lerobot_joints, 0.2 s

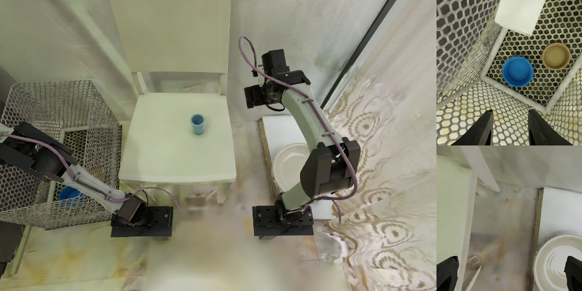R joints 13 87 80 -53 1 0, 370 -168 545, 49 10 -86, 21 -98 1, 83. L joints 64 121 96 -47 0 30, 203 682 406, 12 28 -95, 58 -80 -16, 27. Camera -172 -3 1232, 46 -2 -89, -1 -100 2
{"right_j1.pos": 12.9, "right_j2.pos": 87.1, "right_j3.pos": 80.0, "right_j4.pos": -52.8, "right_j5.pos": 1.0, "right_j6.pos": 0.5, "right_grip.pos": 93, "left_j1.pos": 64.3, "left_j2.pos": 121.1, "left_j3.pos": 95.8, "left_j4.pos": -47.0, "left_j5.pos": -0.5, "left_j6.pos": 30.3, "left_grip.pos": 30}

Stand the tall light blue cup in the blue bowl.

{"right_j1.pos": 12.5, "right_j2.pos": 87.8, "right_j3.pos": 81.2, "right_j4.pos": -54.0, "right_j5.pos": 0.1, "right_j6.pos": -0.2, "right_grip.pos": 94, "left_j1.pos": 61.3, "left_j2.pos": 112.4, "left_j3.pos": 101.4, "left_j4.pos": -63.7, "left_j5.pos": -0.4, "left_j6.pos": 29.0, "left_grip.pos": 31}
